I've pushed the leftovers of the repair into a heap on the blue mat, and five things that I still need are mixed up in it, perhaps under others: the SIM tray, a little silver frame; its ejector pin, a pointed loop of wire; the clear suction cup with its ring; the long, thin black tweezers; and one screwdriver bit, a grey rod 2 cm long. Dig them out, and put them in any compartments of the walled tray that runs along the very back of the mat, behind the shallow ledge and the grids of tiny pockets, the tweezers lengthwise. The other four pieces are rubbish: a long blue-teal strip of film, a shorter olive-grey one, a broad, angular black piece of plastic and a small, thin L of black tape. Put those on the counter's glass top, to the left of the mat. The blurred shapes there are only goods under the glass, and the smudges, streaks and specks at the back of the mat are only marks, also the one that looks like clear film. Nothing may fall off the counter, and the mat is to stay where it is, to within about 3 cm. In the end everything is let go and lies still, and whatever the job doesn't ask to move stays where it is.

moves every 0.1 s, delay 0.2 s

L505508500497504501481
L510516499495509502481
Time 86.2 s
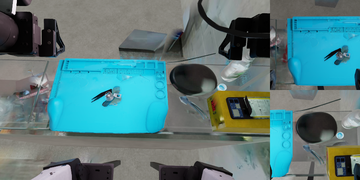C566 R560564300500589546600502496098 L447566304501590544600500498098

L516527498493513503470
L520535498491515504480
L522537498492515505470
L521536499493515505480
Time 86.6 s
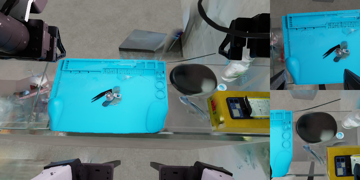C566 R560564300500589546600502496098 L450570303503591540600500493070

L520535500494515505471
L520534500494515505481
L521535501494515505490
L521537500493515505500
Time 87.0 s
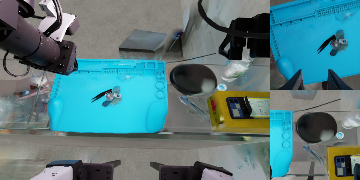C566 R560564300500589546600502496098 L459584302506595529597502475027

L521538500493515505500
L520538500493515505500
L520538500493515505500
L520538499493515504500
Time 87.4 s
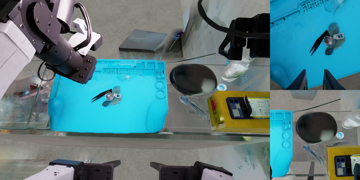C566 R560564300500589546600502496098 L466596302506598520591503460022

L518539499493515504500
L515537498493514504500
L510527499495511503500
L506524499496510503500
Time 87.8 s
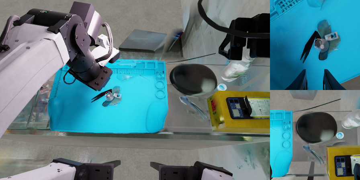C566 R560564300500589546600502496098 L473608301505599512584503446022

L503521498496509503500
L502522497495509503500
L502520495495508503500
L501517495495507502500
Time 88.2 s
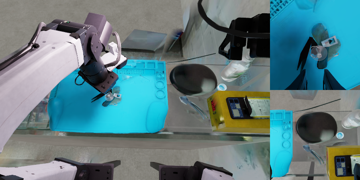C566 R560564300500589546600502496098 L476616302503600509579503439022

L500514495495507502500
L500513495495507502500
L499513493494508503500
L499513492493508503500
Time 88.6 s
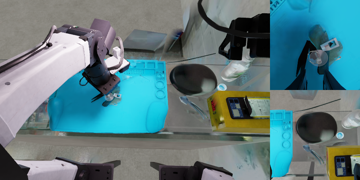C566 R560564300500589546600502496098 L476620303503600506575502434022

L499512492493508503500
L498509492494506502500
L498505493496504502500
L499502493497503501500
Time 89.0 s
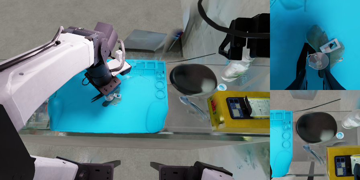C566 R560564300500589546600502496098 L476624303501600503572501430022

L499502493497502501500
L499502493497502501500
L499502493497502501500
L499502493497502501500
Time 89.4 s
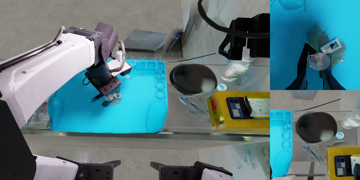C566 R560564300500589546600502496098 L476624303500600503570502429022

L499502493497501501500
L498501494497500501500
L499501496
L499501497
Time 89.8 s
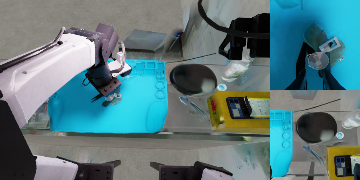C566 R560564300500589546600502496098 L476624302500600502569501428022

hold
hold
hold
L500507499
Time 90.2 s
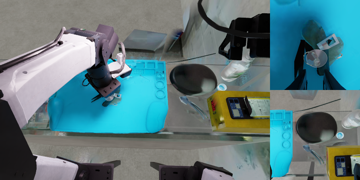C566 R560564300500589546600502496098 L476624301500600500569500428022

L500511497
L500514497
L501512500
L502508504503500499500
L502507507503500499500
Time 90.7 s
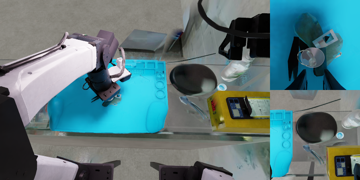C566 R560564300500589546600502496098 L475628298499600497569499428022

L502507508503500499500
L503508508503500499500
L502506507503500499500
L502504507503500499500
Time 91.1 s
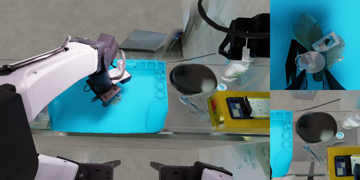C566 R560564300500589546600502496098 L475630298499600497569499428022

L502503507503500499500
L502503506
L502502505
L502501504
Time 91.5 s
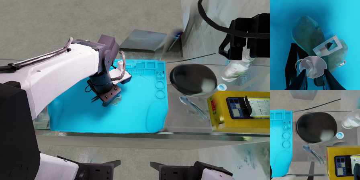C566 R560564300500589546600502496098 L475632299499600498569499428022

L502500504
L501500504
L501500504
L501500504
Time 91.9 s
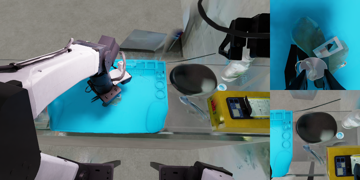C566 R560564300500589546600502496098 L475632299499600498569499428022

L501499503
L501499502
hold
hold
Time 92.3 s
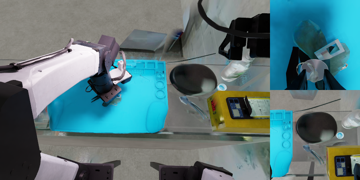C566 R560564300500589546600502496098 L476632300499600499569500428022

hold
L500499500500500500478
L500499500500500500478
L500501500500500500492
L500502499
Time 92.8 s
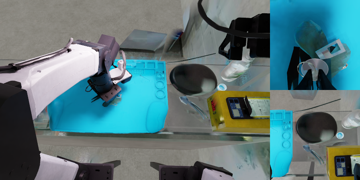C566 R560564300500589546600502496098 L476632300500600500569500428006

L500502499
L500502499
L500497500
L501492502
L500485500
L500478499
L500479500
L500482501
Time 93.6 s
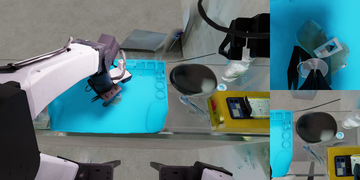C566 R560564300500589546600502496098 L476631300499600499569500428003

L500485502
L501486503
L501486505503500499498
L501486505503500499498
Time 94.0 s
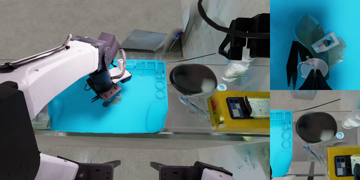C566 R560564300500589546600502496098 L475630299499600497569499428003

L501488505503500499498
L501492503
L500497500
hold
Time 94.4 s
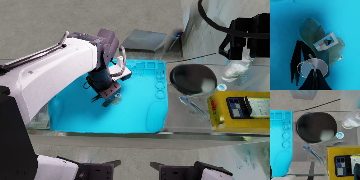C566 R560564300500589546600502496098 L476627300499600499569500428003

hold
hold
hold
L497500509501495500498
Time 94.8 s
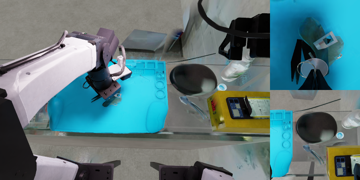C566 R560564300500589546600502496098 L476626300499600499569500428003

L493500517501491500498
L488500529500488500498
L482503535499485500498
L480507536497484501498
L481507533497484501498
L481506533497485501498
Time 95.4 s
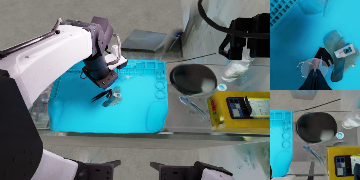C566 R560564300500589546600502496098 L472624310500600503576502435003

L480506533497484500498
L479507533496484500498
L480509533496484500498
L487510519495489500498
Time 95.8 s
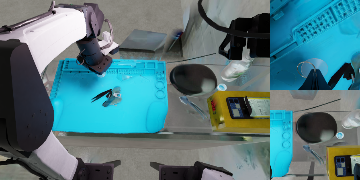C566 R560564300500589546600502496098 L467623323500600503585502447003

L488515515495489500498
L489518512495490500498
L488519516496489500498
L491518511496491500498
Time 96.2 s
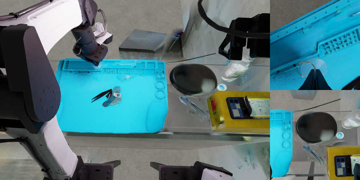C566 R560564300500589546600502496098 L463623331500600503590502457003

L494519505496491500498
L496521501496491500498
L496523501497491500498
L496523502497491500498
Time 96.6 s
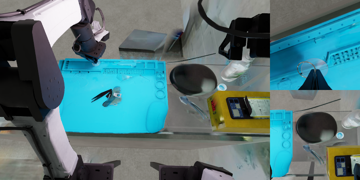C566 R560564300500589546600502496098 L461626335500600502593501463003

L496523502498493500498
L496524501498495500498
L496524500497496500498
L497524499497497500498
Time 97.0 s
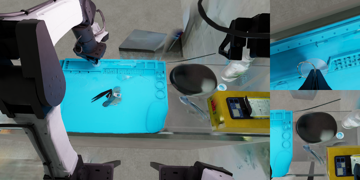C566 R560564300500589546600502496098 L461628336500600502595501468003

L497524499496497500498
L497522499496497500515
L497520498496497500515
L497518498497498500511
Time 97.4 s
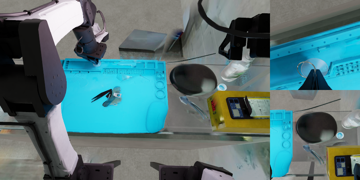C566 R560564300500589546600502496098 L460630337500600502595501469004

L497515498498498500500
L497515498498498500500
L497514497497498500500
L498512496497499500500
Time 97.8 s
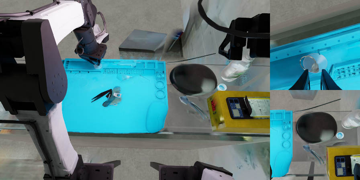C566 R560564300500589546600502496098 L460631337500600502595501470017

L499506497
hold
hold
hold
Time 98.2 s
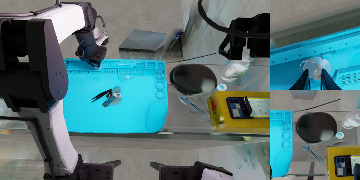C566 R560564300500589546600502496098 L460635337500600500596500471017

L500494502
L501487505
L503479502500499500500
L505473499
L511476487500498500506
L518476478501498500506
L523477471502498500509
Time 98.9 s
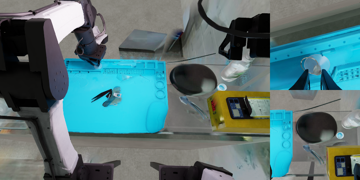C566 R560564300500589546600502496098 L460633336500600498596500473018

L527478470504499500506
L526481474505498500510
L525485476506497500507
L524487477506497500509
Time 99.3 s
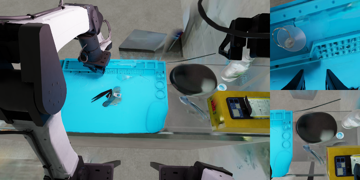C566 R560564300500589546600502496098 L466631325499600494597499474029

L524488477506497500506
L524487478506497499500
L523487480506497499500
L518487487506497499500
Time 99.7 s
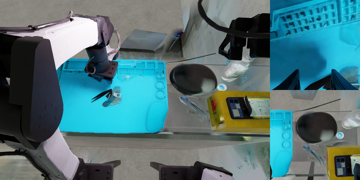C566 R560564300500589546600502496098 L473631315498600494597500476040

L516488490506497499500
L514489492505498499500
L514489491505498499500
L513488492505499499500
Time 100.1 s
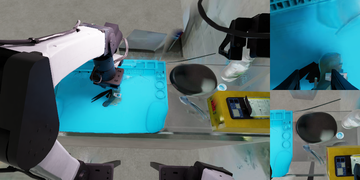C566 R560564300500589546600502496098 L478631308498600495598501478040

L510488495505499499500
L509488497505499499500
L508489498504499499500
L509489497504500499500
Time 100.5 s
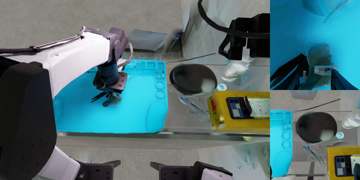C566 R560564300500589546600502496098 L481631304498600496598501479040

L509489496504500499500
L508489496504500499500
L506489499504500499500
L505489501504500499500
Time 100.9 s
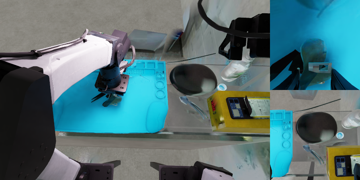C566 R560564300500589546600502496098 L482631302498600496598501480040

L504489503504500499500
L504489503504501499500
L504489503504501499500
L504489503504501499500
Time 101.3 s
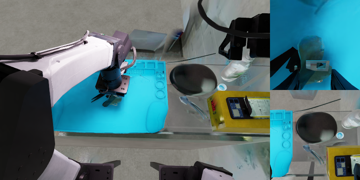C566 R560564300500589546600502496098 L483631301498600496598501481040

L503490503504501499500
L502493502
L501497501
hold
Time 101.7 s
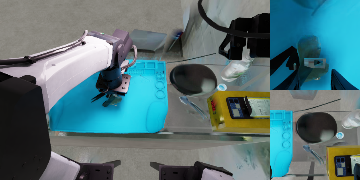C566 R560564300500589546600502496098 L483628302499600499598501481040

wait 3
L499505500
L499509499
L499513499
L498513498
L499513500
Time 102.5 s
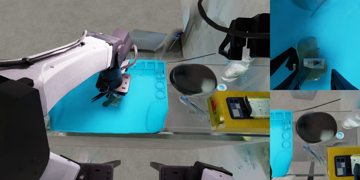C566 R560564300500589546600502496098 L484629302500600500598500481040

L499514501
L499515501
L499514500
L499514499
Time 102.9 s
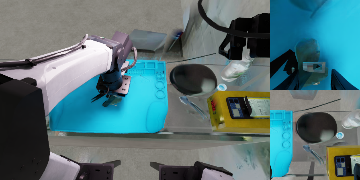C566 R560564300500589546600502496098 L484630302500600502598500481040

L498514498497500501500
L498513497497500501500
L498512497497500501500
L498511497497500501500
